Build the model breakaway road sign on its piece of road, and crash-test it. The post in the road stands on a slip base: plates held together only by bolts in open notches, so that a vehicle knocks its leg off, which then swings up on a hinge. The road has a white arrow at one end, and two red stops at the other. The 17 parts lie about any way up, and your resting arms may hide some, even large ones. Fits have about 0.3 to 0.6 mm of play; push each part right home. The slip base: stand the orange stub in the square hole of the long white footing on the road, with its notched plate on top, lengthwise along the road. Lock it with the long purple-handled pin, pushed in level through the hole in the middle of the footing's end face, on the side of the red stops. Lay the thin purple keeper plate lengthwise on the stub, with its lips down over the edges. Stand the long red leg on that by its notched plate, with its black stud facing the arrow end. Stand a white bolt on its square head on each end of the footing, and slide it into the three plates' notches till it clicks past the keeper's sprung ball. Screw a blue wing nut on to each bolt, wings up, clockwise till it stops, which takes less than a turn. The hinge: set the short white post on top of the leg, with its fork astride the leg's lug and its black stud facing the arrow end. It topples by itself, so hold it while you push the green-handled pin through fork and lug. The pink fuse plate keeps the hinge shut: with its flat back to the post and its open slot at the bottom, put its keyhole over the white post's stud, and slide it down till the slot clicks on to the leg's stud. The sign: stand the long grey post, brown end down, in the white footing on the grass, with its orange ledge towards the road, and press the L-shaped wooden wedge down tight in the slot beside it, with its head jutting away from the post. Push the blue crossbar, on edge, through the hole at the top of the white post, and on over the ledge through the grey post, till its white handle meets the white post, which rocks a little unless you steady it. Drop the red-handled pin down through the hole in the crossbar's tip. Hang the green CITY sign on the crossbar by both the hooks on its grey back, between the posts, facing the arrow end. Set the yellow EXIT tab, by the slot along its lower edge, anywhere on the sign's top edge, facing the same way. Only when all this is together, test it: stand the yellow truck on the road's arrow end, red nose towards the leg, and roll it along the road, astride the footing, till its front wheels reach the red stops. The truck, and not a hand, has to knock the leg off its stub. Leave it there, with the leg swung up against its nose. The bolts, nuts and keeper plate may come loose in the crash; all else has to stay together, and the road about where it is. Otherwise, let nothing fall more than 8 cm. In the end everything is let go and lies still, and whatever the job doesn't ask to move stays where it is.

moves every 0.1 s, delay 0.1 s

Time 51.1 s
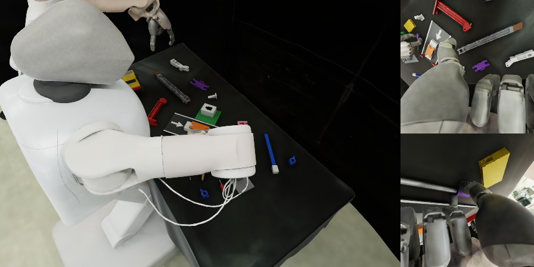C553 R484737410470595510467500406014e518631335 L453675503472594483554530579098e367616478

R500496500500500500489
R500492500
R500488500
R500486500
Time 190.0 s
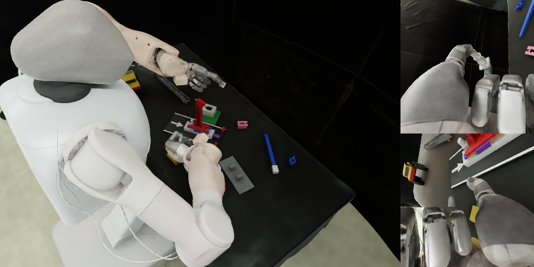C553 R478721410497530595600506501041e503663297 L518684451583511445520586547040e397635478

hold
R500501500500499498500e501499501
R500501502500497493500e503497503
R502501504501493487500e506495507
R504502505501489481500e510492511
R507502507502487475500e512489514
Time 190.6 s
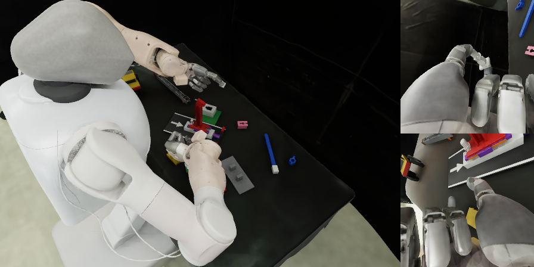C553 R479721411494530595599491509041e505661299 L518684451583511446520586547040e397635478

R513501508503485470500e514485516
R520498510503484466500e515482517
R526495511503483463500e515479518
R532492512504483461500e514475518
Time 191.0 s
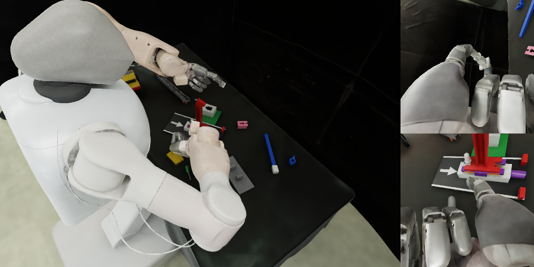C553 R486721415487531594580447529041e511654306 L518684451583511446520586547040e397635478

R538487514504484460500e513472517
R540480515505485460500e511470516
R541475514505485461500e509469513
R540471515505486462500e507470511
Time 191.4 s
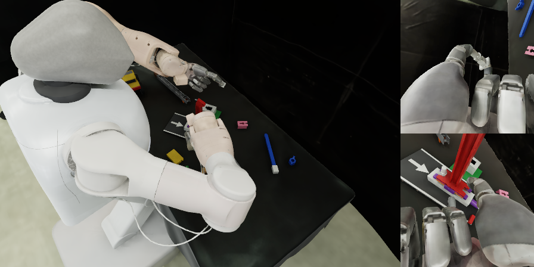C553 R502715420484534593527411538041e516642312 L518684451583511446520586547040e397635478

R536470513504488466500e505472509
R531470511504490471500e503474507
R525473509504492476500e502478505
R517479507503494482500e501485503
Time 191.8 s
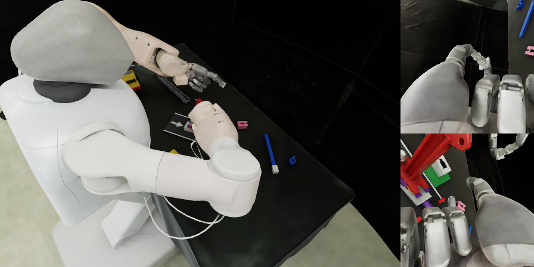C553 R516702426485536592477408532041e518631316 L518684451583511446520586547040e397635478

R509487504501496490500e500491502
R504495501500499496500e500496501
hold
hold
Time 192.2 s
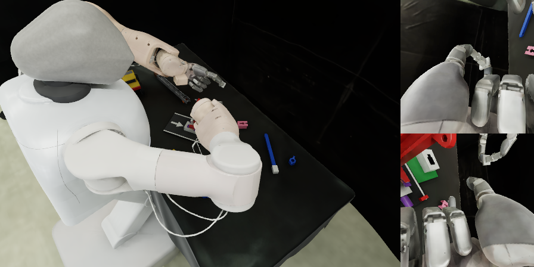C553 R520698427486536592463412529041e518628317 L518684451583511446520586547040e397635478

hold
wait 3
R501500501500499499500e500499500
R504498502501498496500e500498501
R508495504501497492500e500497502
